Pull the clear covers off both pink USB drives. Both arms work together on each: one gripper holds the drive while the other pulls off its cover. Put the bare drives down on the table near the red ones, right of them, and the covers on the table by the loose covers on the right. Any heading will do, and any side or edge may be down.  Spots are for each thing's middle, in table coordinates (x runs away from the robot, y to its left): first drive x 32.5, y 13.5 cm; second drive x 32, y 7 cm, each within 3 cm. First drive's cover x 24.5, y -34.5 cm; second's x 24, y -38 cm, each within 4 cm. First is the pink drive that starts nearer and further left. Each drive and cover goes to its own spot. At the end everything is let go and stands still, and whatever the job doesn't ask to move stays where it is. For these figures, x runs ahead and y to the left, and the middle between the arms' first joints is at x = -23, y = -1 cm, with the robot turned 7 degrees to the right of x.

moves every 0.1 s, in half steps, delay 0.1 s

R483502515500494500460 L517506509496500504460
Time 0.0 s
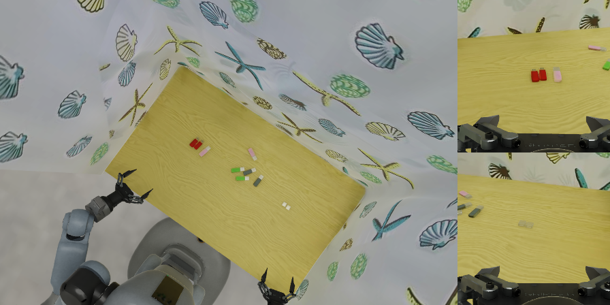C585 R544833165527557577594500467103e460786043 L410832256564556552565497424104e339800131

R468502528500488500460 L535512518494500508460
R452500543500484500460 L554508525494502508460e380452607
R447502549500484500462e539488488 L560512527494502508462e321394661
R452502543502486500474e539486486 L547530511491504513474e359402660
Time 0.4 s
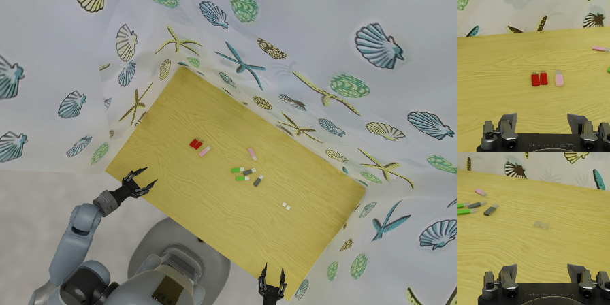C585 R537834171521558579597500474057e463786042 L418832261561560552566498425057e330798143

R448502541500486500486 L549532509491504513486e417432657
R446504543500488500500 L549526519493502510500
R445500549502488500500 L549518523494502508500
R445502547500486500500e548506501 L546518525494502508500e494470641
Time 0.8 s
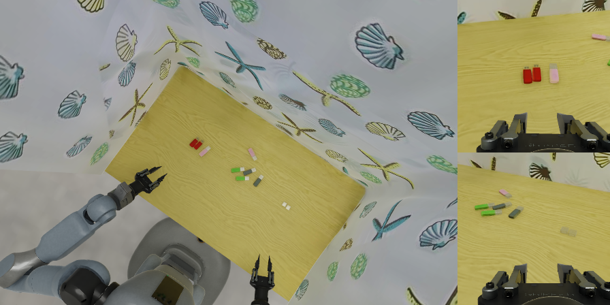C585 R527835180514557581599500483037e471786041 L428838265557567547565497424038e312784175

R443502549500486500500e560506503 L546518525495502510500e506470638
R445502547500486500500 L544518526495502510500
R445502547502486500500 L544516526494502508500
R447502549502486500500 L544516528494500508500e532484604
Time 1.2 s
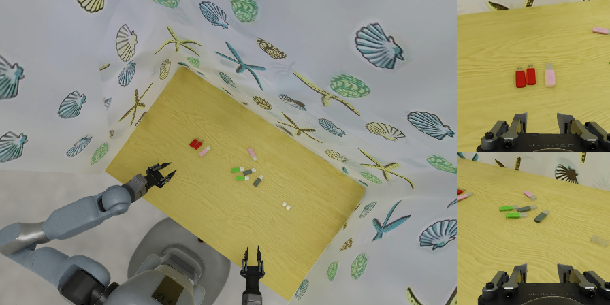C585 R514836191505557582600500494037e482790044 L439842269553574542564497423038e315781203

R447504547500486500500e557524523 L540514528496500508500e536482598
R449504549500486500500e564524526 L538512528496500508500
R445506549500486500500 L540514526494500508500
R449506547500488500500 L540512526496500508500e544486576
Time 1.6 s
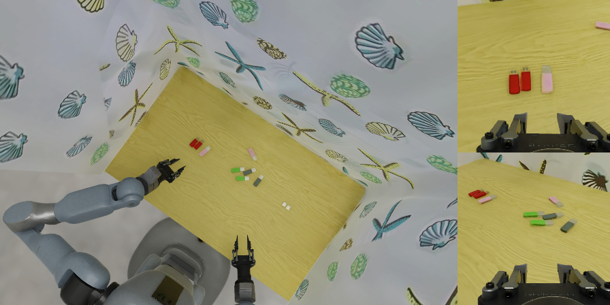C585 R505836199498557582600500502037e491795048 L446846273549578539564498423038e322779219

R449506547500488500500 L534514526496502508500e544478572
R449506549500486500500e551532545 L532514526494502508500
R449506547500486500500e553530547 L530514528496500508500
R451510547500486498500 L533514524496500508500
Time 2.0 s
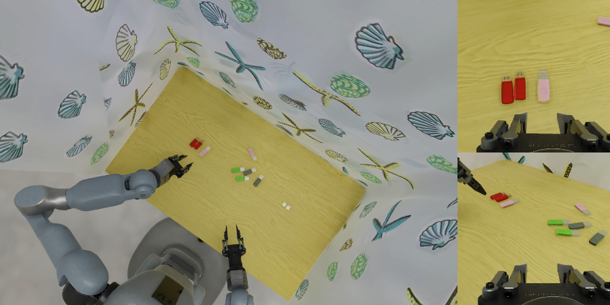C585 R494838209490557581599500512037e499803058 L453849277544583535564498423038e331776233

R453510547500488500500 L529516518494500508500e549480553
R458508544500490500500 L525512521496500508500
R474508528500492498500 L517508517
R477508521500492498500 L513508509496500504500
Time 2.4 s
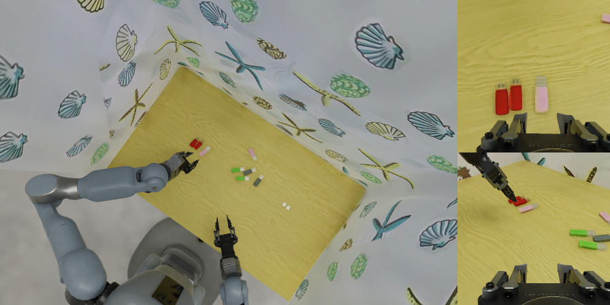C585 R485839218484557580598500519037e510807068 L458852280539586532564499423038e340774242

R479508523500492500500 L508512506494500506500e524478527
R483508521500492500500 L509506512
R487508517500494500500 L509506510498500504500
R487506513500494500500e531496524 L506506504
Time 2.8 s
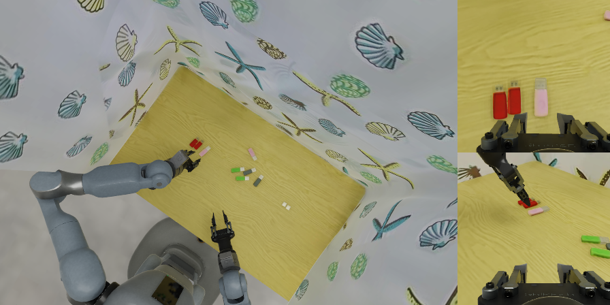C585 R480840223480557580597500525037e516808074 L460855281536589528564499423038e344771246

R489506511e537490522 L506502506
R496504508 L502504502498500502500e513474517
R494504508500496500500 L504504500e515468521
R494506508e529490518 L502500508500500502500
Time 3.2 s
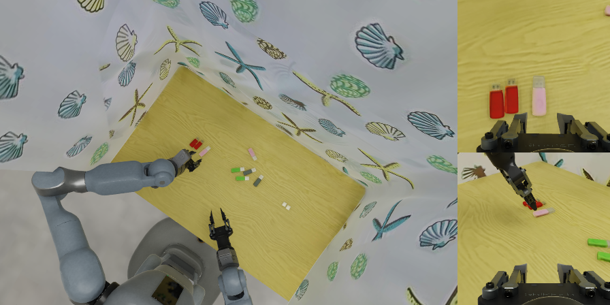C585 R479841224478557579596500527037e520807077 L461856281535590527564499423038e347769248

R494508508500496500500e533488520 L500504504
R496506506 L502504502498500502500
R498504504 Le513480513
Re510496507 Le509478512
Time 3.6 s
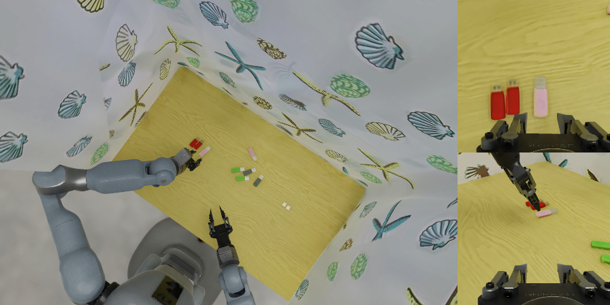C585 R478842226476557579596499529037e524806080 L461857281534590527564499423038e348767249

Re510496505 L502496502
hold
hold
hold
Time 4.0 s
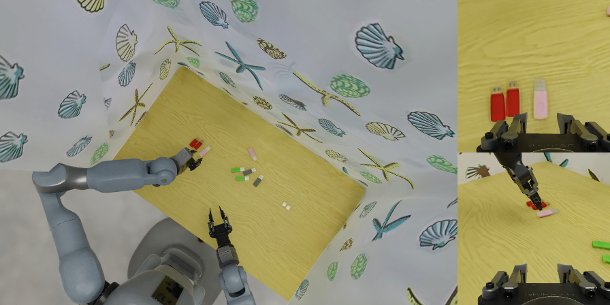C585 R478842226476557579596500529037e525806081 L461856281534590527564499423038e349765251

hold
hold
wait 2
L508514508
L517530515500498500500
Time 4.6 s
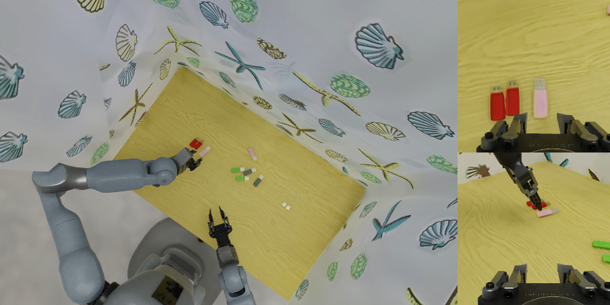C585 R478842226476557579596500529037e525806081 L461857282534590527564499423038e349765251

L517536515
L513534513e531492516
L509524510e525480517
L507510510
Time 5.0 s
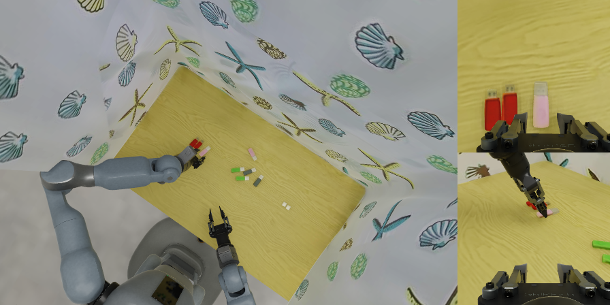C585 R478842226476557579596500529037e525805081 L464864284533590527564499423038e354766253

L504504506500500500462
L504502500500500500462
L502500500500500500474
L502500500500500500481
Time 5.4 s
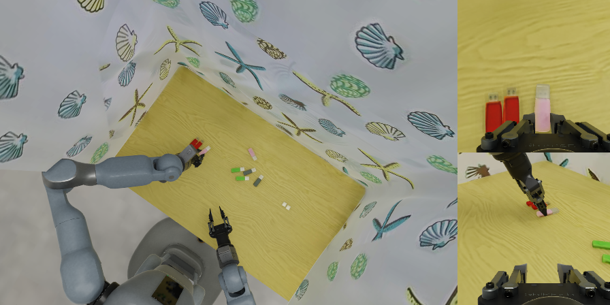C585 R478842226476557579596500529037e525805081 L465864285533590527565499424019e355765254

L502500498500500500481
L502500498500500500481
L502488500
L502476500
L504470496502512500490e496464506
L502474494502524500490e492454506
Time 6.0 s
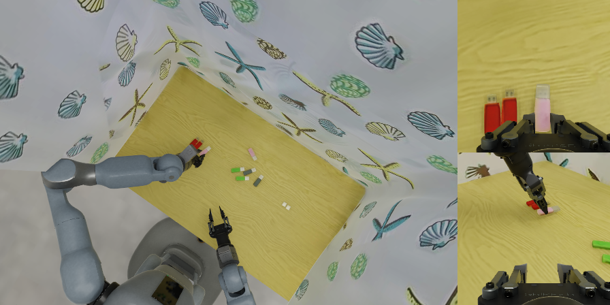C585 R478842226476557579596500529037e525805081 L465861284534590526563499423019e355763254

L501476484500532500490
L501478476500536500490
L504482470500536500490
L504484470500536502490e504452508
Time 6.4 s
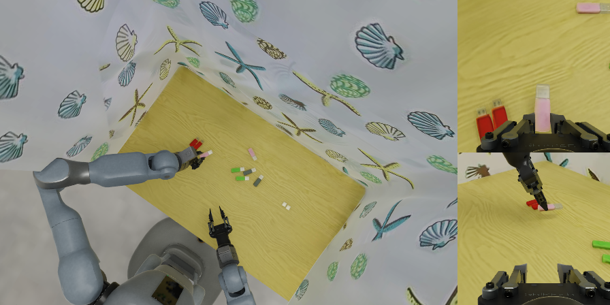C585 R478842226476557579596500529037e525805081 L467857280540590518542499409019e353756255

L504484470500536502490e509450510
L506484470500536500490
L508488465500538500490
L506490466500536500490
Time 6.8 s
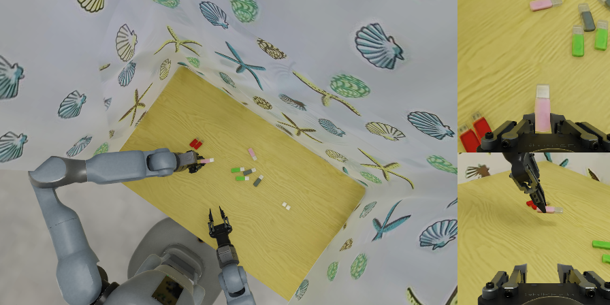C585 R478842226476557579596500529037e525805081 L468854273542590506516499401019e354748256

L508488467500536500490e521458509
L508490469500536500490e527452510
L506488474502536500490
L504490470500536500490
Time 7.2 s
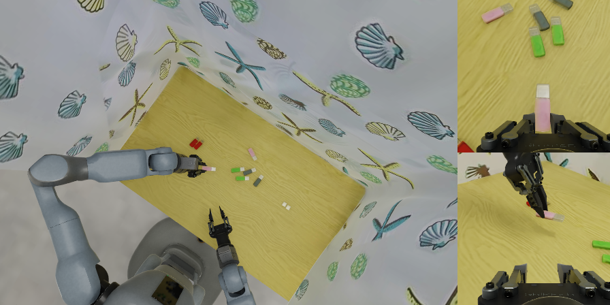C585 R478842226476557579596500529037e525805081 L470852265543590494488499401019e358741258

L508492467500536500490
L508492469502536500490e535468510
L506492468500538500490e537466508
L506490470500538502490
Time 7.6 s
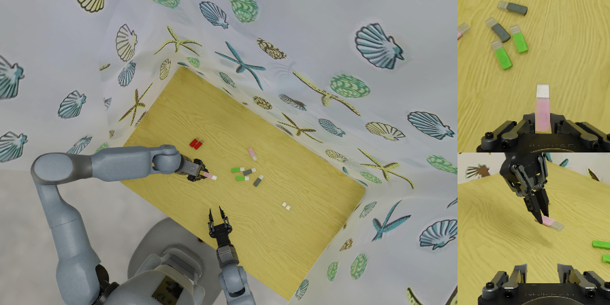C585 R478842226476557579596500529037e525805081 L471850257540590483461499408019e363736259

L506492472500536502490
L508492469500536500490
L506494470502536500490
L506494470502536500490
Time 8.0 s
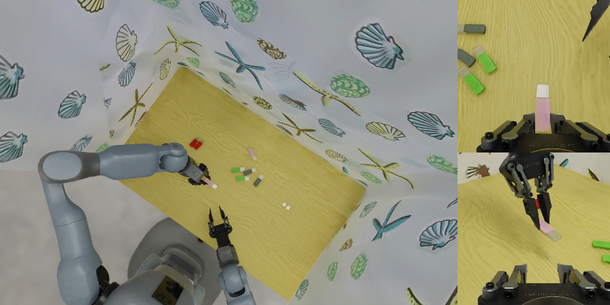C585 R478842226476557579596500529037e525805081 L472848249532590472434499425019e372732261

L508494467500536500490
L506494468500536500490e530504506
L506494472500534500490e528508504
L506496474498528500490
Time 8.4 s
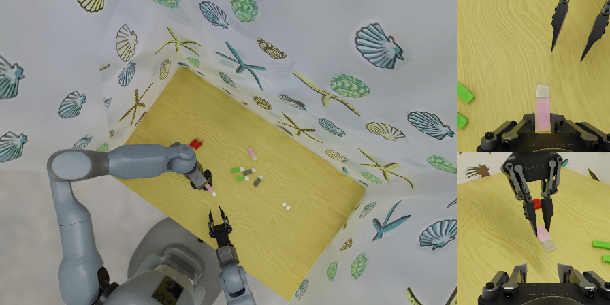C585 R478842226476557579596500529037e525805081 L473847243524590465418500442019e377731262

L505498480500522500490
L503500490500512500490
L503500490500512500490
L501498490500516500490
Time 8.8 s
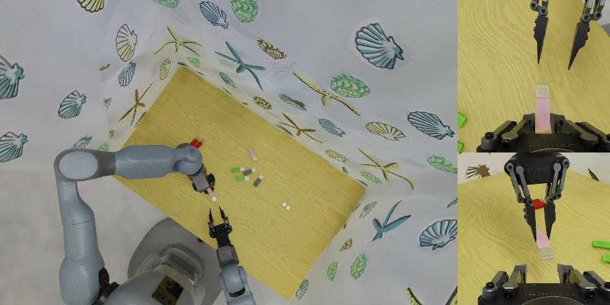C585 R478842226476557579596500529037e525805081 L474846240519590462411500455019e382731262

L501498486500518500490
L503498490500516500490
L504500492500510500490
L504500494500510500490
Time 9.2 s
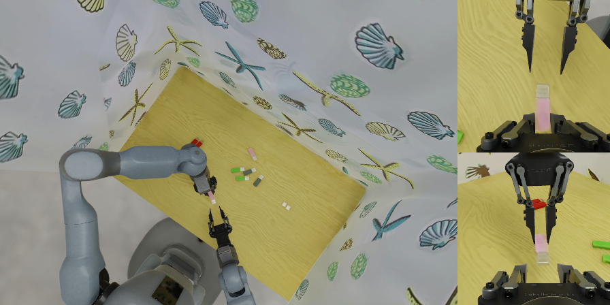C585 R478842226476557579596500529037e525805081 L475846237515590460406500465019e386731262

L501500490500512500490
L502500494500508500490e504510502
Le498510502
hold
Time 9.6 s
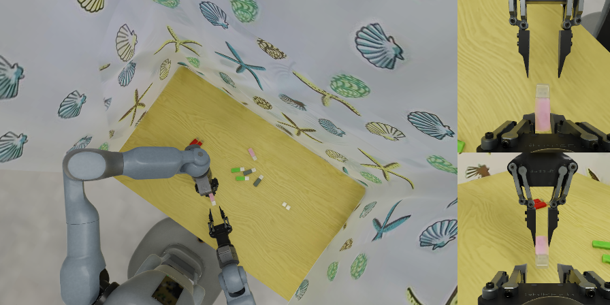C585 R478842226476557579596500529037e525806081 L475845236512590459404500472019e388731263

hold
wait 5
R499506510
R495514518500502500500
R493516520
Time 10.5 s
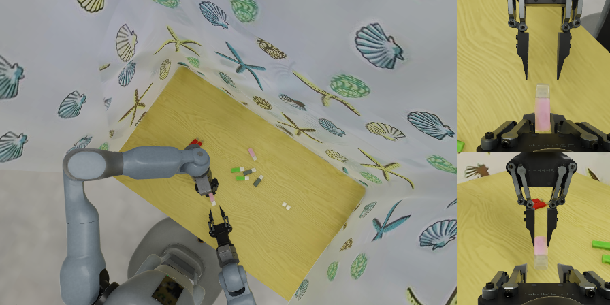C585 R477843228477557579596499529037e526806082 L475845236512590459404500471019e387732263

R493516518e520500529
R497510514e530490526
R500508508
R498504502500500500463
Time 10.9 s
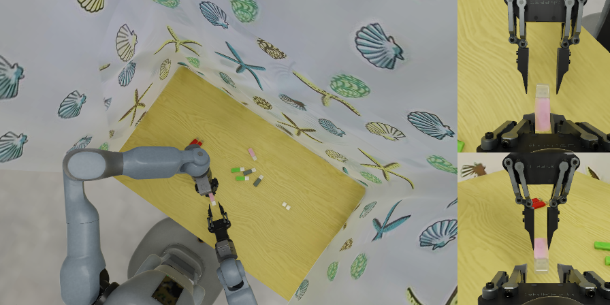C585 R477845230477557579596500528037e527807086 L475845236512590459404500471019e387732263

R498502500500500500463
R498498500500500500475e506496506
R498498500500500500483e506496506
R498498500500500500483
